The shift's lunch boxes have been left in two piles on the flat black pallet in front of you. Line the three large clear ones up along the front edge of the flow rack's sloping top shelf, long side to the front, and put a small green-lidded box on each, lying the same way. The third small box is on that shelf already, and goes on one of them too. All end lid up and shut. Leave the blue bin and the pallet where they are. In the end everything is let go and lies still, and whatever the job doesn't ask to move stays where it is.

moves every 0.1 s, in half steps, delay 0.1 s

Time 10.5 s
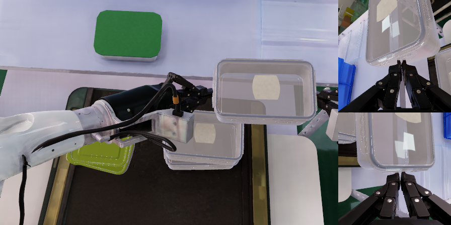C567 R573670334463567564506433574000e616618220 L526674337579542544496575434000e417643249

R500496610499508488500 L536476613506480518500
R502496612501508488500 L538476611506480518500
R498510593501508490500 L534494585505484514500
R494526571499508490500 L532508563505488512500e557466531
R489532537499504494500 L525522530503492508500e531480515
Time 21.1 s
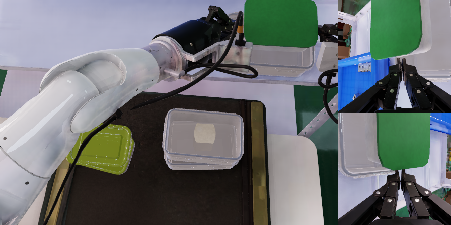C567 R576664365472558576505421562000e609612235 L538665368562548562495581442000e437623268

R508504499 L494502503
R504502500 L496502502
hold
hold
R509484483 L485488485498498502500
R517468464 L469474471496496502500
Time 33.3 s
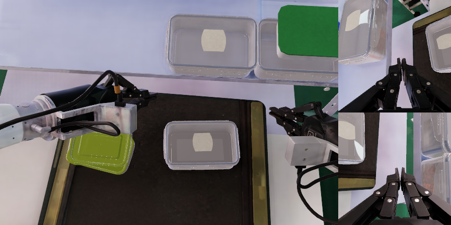C567 R556694329451560564501428569000e618625212 L494685333570556544498563422000e397630243

R509612485497504494500 L492608451496498498500
R507614483497504494500 L490610453494494499500
R507614485497504494500 L492608453494494501500
R507612485498504496500 L496606452494494503500
R508608497500506496500 L497608466497490506500
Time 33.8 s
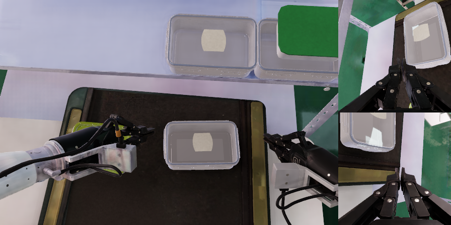C567 R558721325457564564498428570000e612636210 L492708324569557545500562421000e396640233

R507610507498508496500 L498608480497490510500
R503586514498506498500 L503586492497492512500
R500564518500506500500 L503566506499490514500
R497532512 L505530506501496508500
R492510501 L510506497
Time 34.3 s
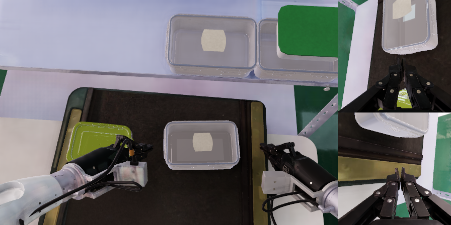C567 R561743328462566565498429570000e600649212 L491729322559564549502560420000e401648229

R498498502
hold
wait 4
R494502501 L510512505491498509500
R490502501 L521526512482496518500
R478504498 L532536523488496523500
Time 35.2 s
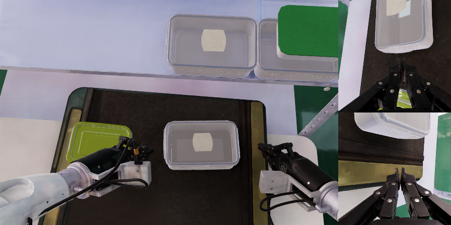C567 R560743328462565566499429570000e599650213 L491733322555570546501555416000e405649232

R466506497 L529550530494492523500
R464506497 L531556515497496514500
R470506499 L537550509499498506500
R478504500500498500500 L537528505504500498500
R484502499 L542508500507504489500
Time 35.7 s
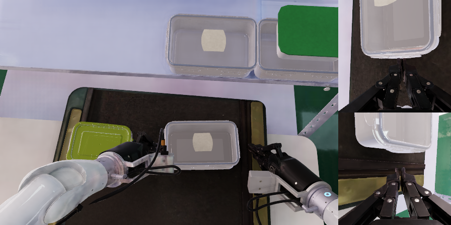C567 R553744328462565566500429570000e598650213 L499745328543578546498552415000e420653240

R478500500500496502500 L532504495509504489500
R470500499500494504500 L520506496511500489500
R468496501499496506500 L516504495511500491500
R470494501 L513502493509500493500
R472474497500494504500 L513478489505504493500
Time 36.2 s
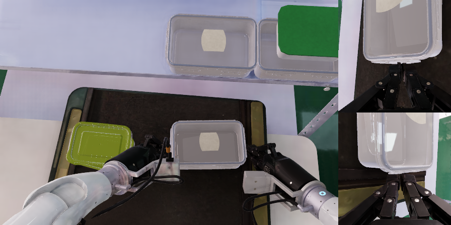C567 R550745328460565565500429571000e597651214 L503746328549570552501559420000e420656236

R473454490501490506500 L513456487501506492500
R477442490501492506500 L515438493501506492500
R477440488501492506500 L516432497501504492500
R477464490500492504500 L516454497501502494500
R479488494 L516474501
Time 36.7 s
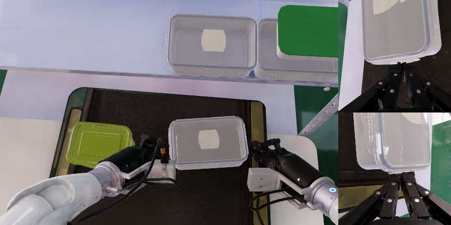C567 R550734328456563564499429570000e602646213 L502736326553568551501560420000e414654235

R477498492 L516488499
R479496494 L518488498
R480496496 L518488498
R480496496 L518488498
R480496496 L516488499
R480496496 L516488499
R480496496 L518488498
R480496496 L518488498
R480496496 L516488499
R480496496 L516490499
R480496496 L518490498
R476470496500494504500 L514462499501506490500
R472442497501490508500 L510434499501510486500
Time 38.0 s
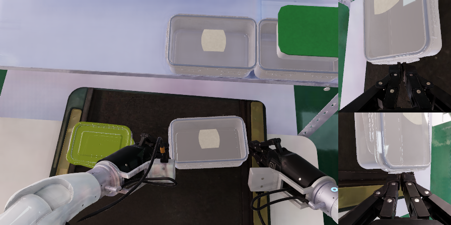C567 R550733327456563563500429571000e604644213 L502735324555568549499559420000e411651235

R454408498501486512500 L491400511502510482500
R442392497501484516500 L481380514504512480500
R415394498503482516500 L454382520505508486500
R395404493504484518500 L433394518505504491500
R381414493505484516500 L421408513506502495500
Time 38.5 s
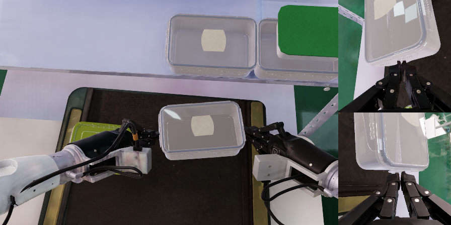C567 R541711329445557561501428569000e608639216 L494713327565560546499562421000e398639236

R381424491505484516500 L420416505504502498500
R379426493505484514500 L418418505504500502500
R377422493505484514500 L416418507504500504500
R377420495507484513500 L418416507507500505500
R379422493505486514500 L420416507506498503500
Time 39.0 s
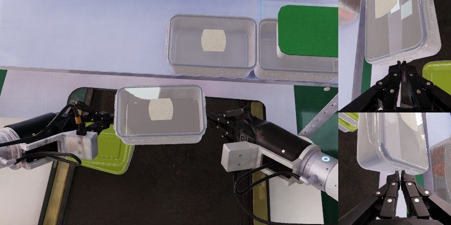C567 R517692331434548558503425566000e605637222 L470694330563560549497565424000e386626231

R379422493507486513500 L420414505507498505500
R381420495509484511500 L422416505505496508500
R385428512507490507500 L426420527505492510500
R390432532506496503500 L430426546507490513500
R413450564506502497500 L455446578507490513500
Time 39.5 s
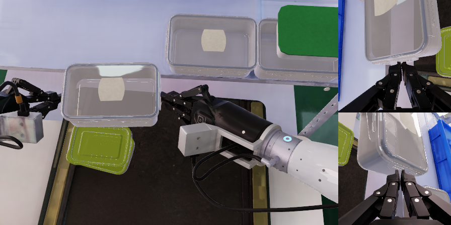C567 R490673336427539556506422562000e595635235 L443675337552564557495569427000e382615230

R438470590505506491500 L477464602505488512500
R461486608503510488500 L500478614503490512500
R468492609501512490500 L509482618503492512500
R473502597501512490500 L513492605503492510500
R473510585501510490500 L514502593503492508500
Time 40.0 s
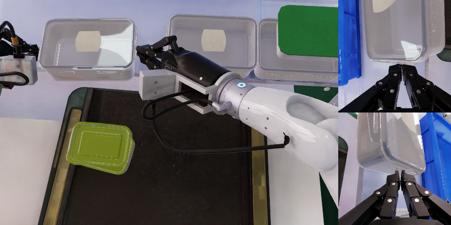C567 R482671360436545562505421561000e579628250 L435673361537568563495569428000e391612245

R476520550501508494500 L517518559503494506500
R480524522500506498500 L521526528502496504500
R486526503502502496500e488496505 L521528506
R488516497e498494504 L518524500
R500500496 L504510500
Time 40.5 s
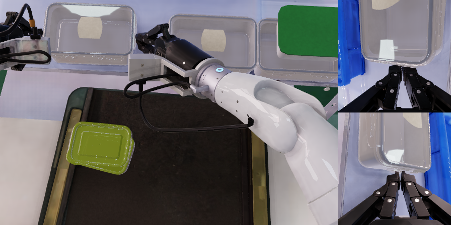C567 R481678370443548567504421561000e569625255 L434678372529569566495570429000e398612253

R514496497500500502500 L492502501
R518490494 L488498501
R520488494 L486498501
R531466485 L496500500
R542444474 L500502498
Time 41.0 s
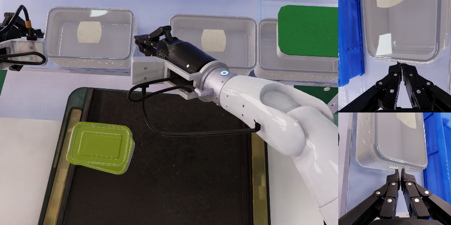C567 R483675366442548566506422562000e575624254 L433678372531569566495570429000e398613253

R547434466504498498500e573460485 L508502497
R546440456e574462479 L512504495
R539466444500492504500 L517508492
R529484437503486508500 L521510490
R526496435499488514500 L523512490
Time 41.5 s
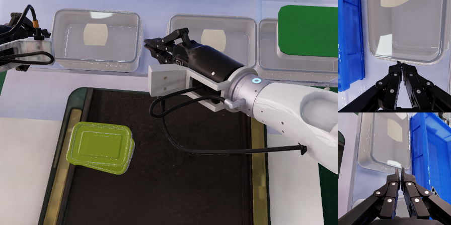C567 R490662354437545563503420560000e590618249 L438678372531569566495570429000e398614253

R520492434499486514500 L521512490
R521492442497490512500 L521512490
R519494448499492510500 L519512490
R511496471501496506500 L509510493
R510502495 L500506496
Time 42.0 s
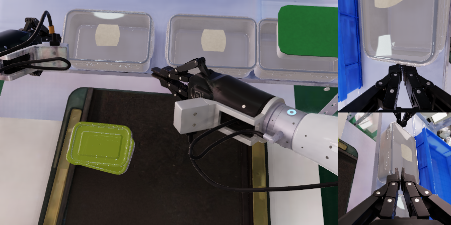C567 R493661338426539555503420560000e601623239 L444680370531569566495570429000e398615253

R506498503 L496504498
R507498505 L496504498
R507498505 L494504499
R509498505 L494504499
R507500505 L496504498
R504500504 L496504498
L496504498
